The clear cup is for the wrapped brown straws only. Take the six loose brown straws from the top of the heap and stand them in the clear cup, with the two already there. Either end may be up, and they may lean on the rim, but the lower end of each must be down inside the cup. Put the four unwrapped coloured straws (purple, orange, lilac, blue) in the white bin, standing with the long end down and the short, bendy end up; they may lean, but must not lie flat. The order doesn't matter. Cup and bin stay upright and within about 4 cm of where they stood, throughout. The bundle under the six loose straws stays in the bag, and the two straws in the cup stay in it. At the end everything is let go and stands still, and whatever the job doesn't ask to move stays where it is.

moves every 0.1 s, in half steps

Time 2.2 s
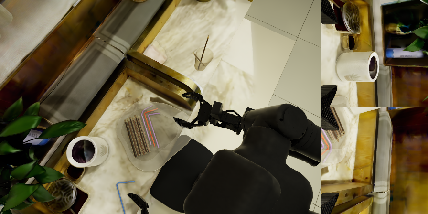C574 R511695312411526537538498593106e637643253 L453695214424527559562500579105e565644130

R485506506492492499460
R467512512485482496460
R453506520481476494460e512544620
R448506524478474491460e504550642
R446506521480470487460
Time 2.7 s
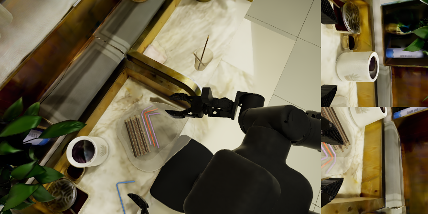C574 R503700315409538515522515596056e637651273 L453695214424527559562500579105e565644130

R445502523482472486460
R446500525482476483466
R450504527483478480480
R455502526483480478491
R456500528485482476500
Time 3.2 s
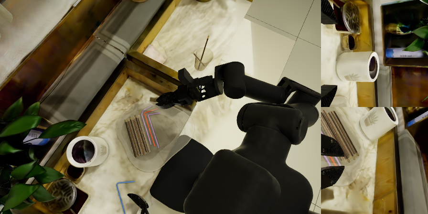C574 R492703317418555487507532594017e623663304 L453695214424527559562500579105e565644130

R459498525487484472500
R461502522487486470500
R464500515487488470500
R467500512489490468500
R470500510490492467500e405438601
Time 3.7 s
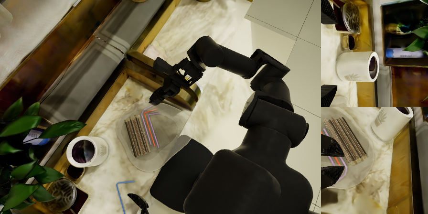C574 R485705319438573470508543590017e598662331 L453695214424527559562500579105e565644130

R474500509489492466500e408424594
R482506509491496462500
R482504503494498462500
R482500499494500462500
R482498496494502462500e406456528
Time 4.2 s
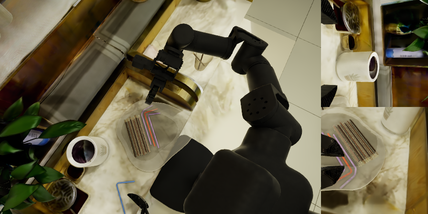C574 R482705319466586463521546586017e575650345 L453695214424527559562500579105e565644130

R486500491497506462500e420458520
R488502491500510463500
R492504483502516466500
R494506482503522468500
R499510476504524472500
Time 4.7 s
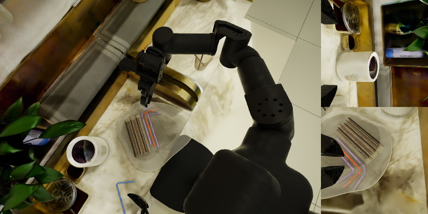C574 R480706316488593466547536581017e562643348 L453695214424527559562500579105e565644130

R500514473506526475500
R504518472510528480500e505484506
R506522471511530484500e508484507
R510530480515532486500
R512538479515532486500
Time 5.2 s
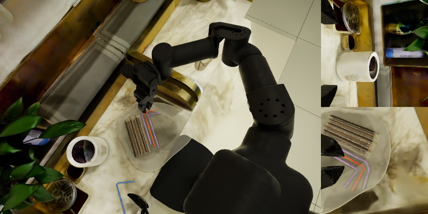C574 R479711311494597476571521567017e563642348 L453695214424527559562500579105e565644130

R514546475516532488500
R514552475516532491500
R514552472514528492500
R515550476511524492500e485512494
R512540479508518494500e482502496
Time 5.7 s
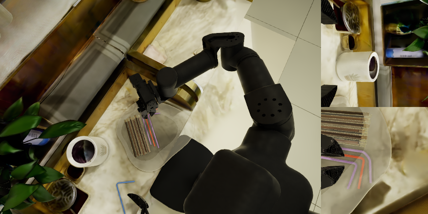C574 R482723307498600490588506546017e562647346 L453695214424527559562500579105e565644130

R506530488510514497500
R503524490509510498500
R504522489505508496500
R506522491503508498500
R504518492503506498500e484490502
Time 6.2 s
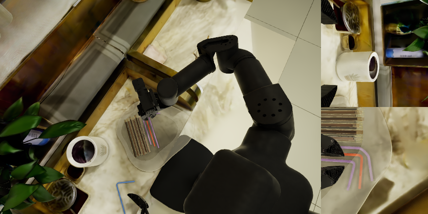C574 R483729306499600498593502536017e559649345 L453695214424527559562500579105e565644130

R507518492503506498500e482484503
R502512496504506499500
R501514494504506499500
R501508494
R504506495e494494502
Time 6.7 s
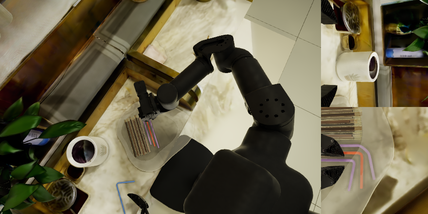C574 R483732305500600500595500532017e557648345 L453695214424527559562500579105e565644130

Re495492504
hold
hold
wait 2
R500504500
R500510500
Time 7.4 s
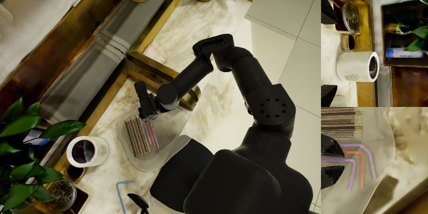C574 R483733305500600500595500532017e556647345 L453695214424527559562500579105e565644130

R501514502
R500516500
R502512499e488486504
R502514499e488484504
R498512504
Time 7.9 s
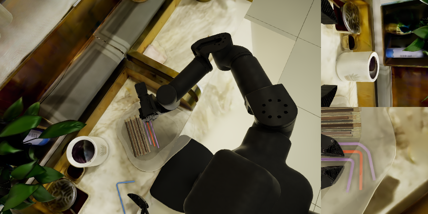C574 R484736305500600500595500532017e555646345 L453695214424527559562500579105e565644130

R498510501
R500506500
R500506500
R500508500e491488502
R500508500e490488503
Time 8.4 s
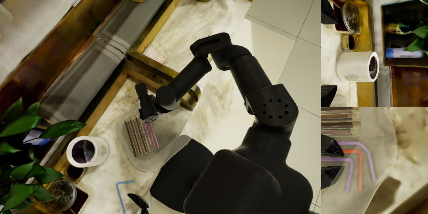C574 R484737305500600500595500532017e554646345 L453695214424527559562500579105e565644130

R500504503
R498504501
R498506501
R498508501
R500500500
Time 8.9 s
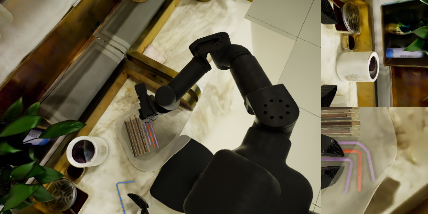C574 R483738305500600500595500532017e553645345 L453695214424527559562500579105e565644130

R500500500
R500500500
R502498499
hold
R501498502500500500493
R502498503500502500493
R502500503500502500485
R501502502500500500488
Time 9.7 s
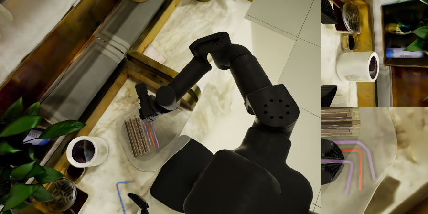C574 R483737305500600500595500532006e553645345 L453695214424527559562500579105e565644130

R501502502500500500494
hold
R501486502
R500472500
R496440501e501468512
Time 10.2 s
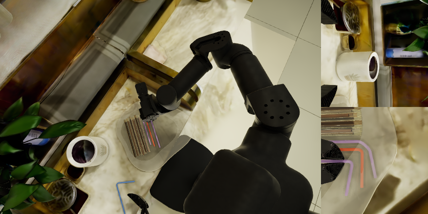C574 R484734304501600500595499531005e554643346 L453695214424527559562500579105e565644130

R494416502e504460515
R494442505
R494478502
hold
hold
R474476492504494509508
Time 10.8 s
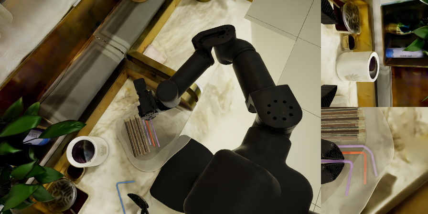C574 R483725305500600500595500532005e554639348 L453695214424527559562500579105e565644130

R448452484509488518500
R424430472512482529500
R416422468514480532500
R413418467514480532500
R413420467513480530500e454464492
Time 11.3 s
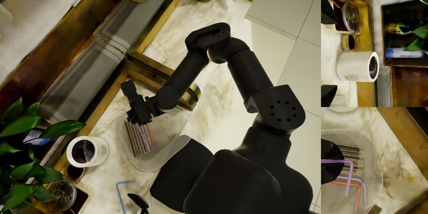C574 R464708299475596509587518546005e546635346 L453695214424527559562500579105e565644130

R413418470514480532500e453460490
R413418470517480532500
R414420469516480531500
R414422469514480529500
R412420473516482531500
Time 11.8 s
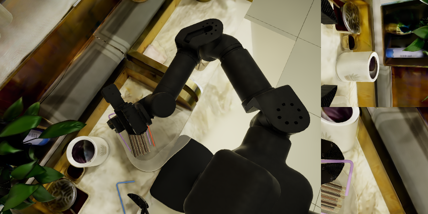C574 R443688292448584515570533563005e535627343 L453695214424527559562500579105e565644130

R411420471517482530500
R413422470517482530500
R411422471517482530500
R411428471519484528500
R411430471522484529500
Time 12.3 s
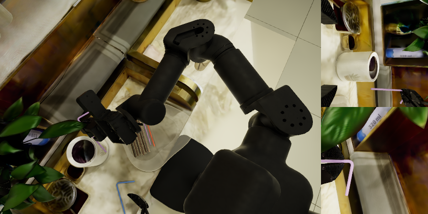C574 R421668285425564516550538578005e526621338 L453695214424527559562500579105e565644130

R420450470522484526500
R430466473521486524500
R450484480516492515500
R460512477519490516500
R460532467526484521500e475538474
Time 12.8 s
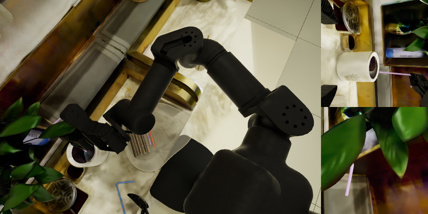C574 R407661279413547517535533587005e518619332 L453695214424527559562500579105e565644130

R479566466525484516500e482556476
R496582468521486512500
R502576473519488508500
R506574475518490507500
R509574476519490508500
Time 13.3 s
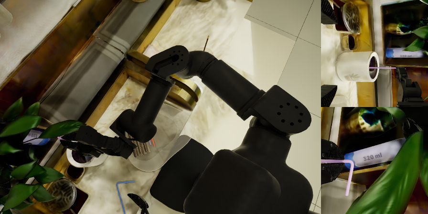C574 R404677271406531514520518596005e515631326 L453695214424527559562500579105e565644130

R512576473519490508500e504562482
R511556482514492505500e509552488
R510548487508496501500
R508536487509494506500
R509540486511494504500
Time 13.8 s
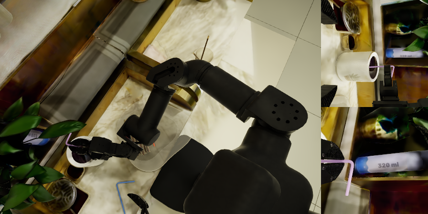C574 R406688267403524511513507599005e516641323 L453695214424527559562500579105e565644130

R509536488508496501500
R504526489507496502500e510530493
R504520492505498504500e512532496
R505522496503500500500
R503518498504498502500
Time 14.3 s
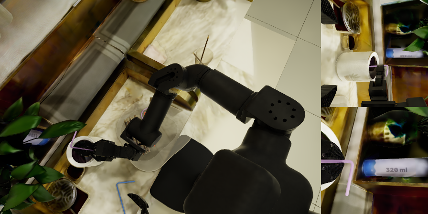C574 R408694266403521510511503599005e517646321 L453695214424527559562500579105e565644130

R504516495
R504518492506498501500
R502512493
R501506494e509516498
R500504497e511516502
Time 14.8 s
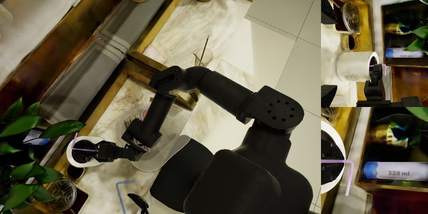C574 R408696265402520509509500600005e517649321 L453695214424527559562500579105e565644130

hold
hold
hold
hold
R506500498500498500524
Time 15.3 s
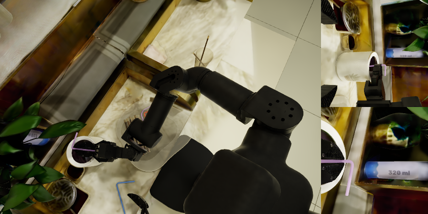C574 R408696265402520509509500600007e518649321 L453695214424527559562500579105e565644130

R513500498500500500524
R520488510494506492518
R524478519486512485507
R526462528481516482500e520482533
R530462530480518477500e521482532
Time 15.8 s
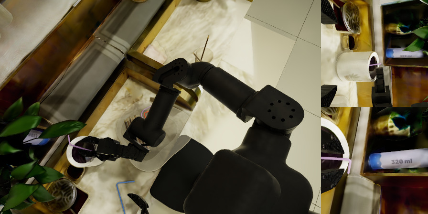C574 R414693269407533515519508598027e521647326 L453695214424527559562500579105e565644130

R534468532478520477500
R534472532479520478500
R535480534480518477500
R535486534480518477500
R538494537480520477500
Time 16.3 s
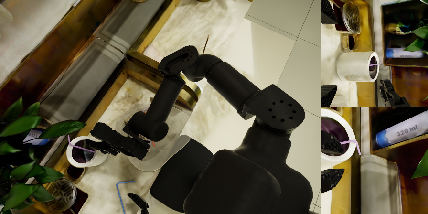C574 R424691278421556523539518590027e525643332 L453695214424527559562500579105e565644130

R539502536480520477500
R540512537480520477500
R543520538480520477500
R546532538480520477500
R549538539480520477500
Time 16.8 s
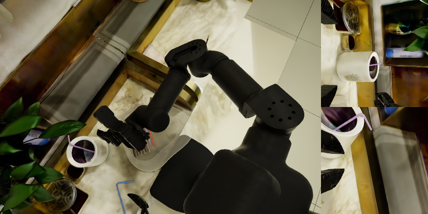C574 R435697287439576524558523578027e531642336 L453695214424527559562500579105e565644130

R550542537480520477500
R551544535482520476500
R531528522488514484500
R531528522489514486500
R543538528486518481500e518492514
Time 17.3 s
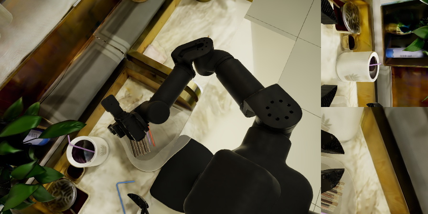C574 R445705292454587520571521567027e536644339 L453695214424527559562500579105e565644130

R536534525488514484500e514484515
R534530525490512487500
R542538526488516481500
R540534523490514483500
R538534521489514486500
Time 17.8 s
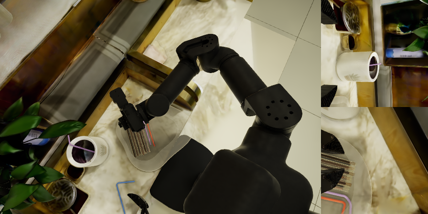C574 R455714298471594515582516556027e540643342 L453695214424527559562500579105e565644130

R546540525487518482500e518492511
R540536523490516483500e513486510
R539532526491514484500
R541534522489514486500
R542536523491514484500
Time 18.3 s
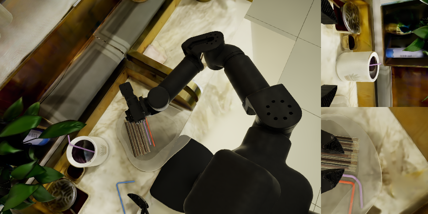C574 R467724304488599508590508542027e545642344 L453695214424527559562500579105e565644130

R523520510496508491500
R517514510495508494500e502486506
R520516510494508492500e502482506
R520514517497508492500
R517512512497506492500
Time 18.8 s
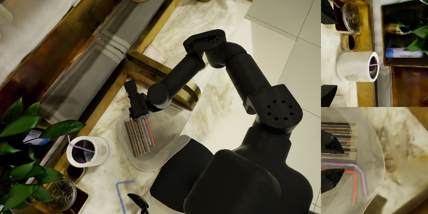C574 R472728306495600503593503536027e547641345 L453695214424527559562500579105e565644130

R514510509496504495500
R513510508496504495500
R512510506496504495500
R511510504496504495500
R512510506496504495500
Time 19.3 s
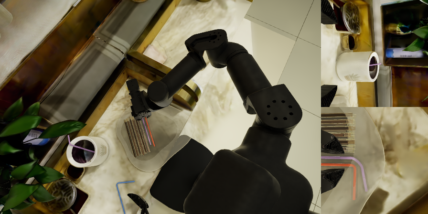C574 R475731307499600501594500533027e548641345 L453695214424527559562500579105e565644130

R508506504
hold
Re497492502
Re497492502
hold
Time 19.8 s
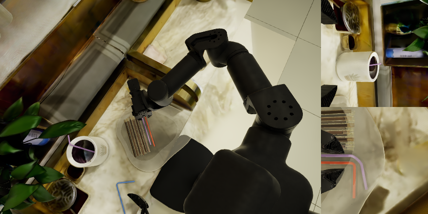C574 R476731307500600500595500532027e548641345 L453695214424527559562500579105e565644130

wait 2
R498504501
R497510502
R497514502
R499516498
R502518496
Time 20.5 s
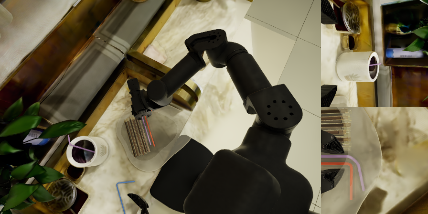C574 R475733308500600500595500531027e548641345 L453695214424527559562500579105e565644130

R502518496
R502518496
R500518497
R502514496
R502510496
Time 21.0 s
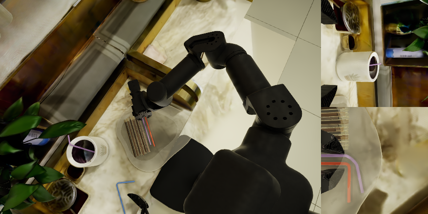C574 R476737308500600500595500532027e547642345 L453695214424527559562500579105e565644130

R499508496
R499508496
R500508497
R500508497
R500508497
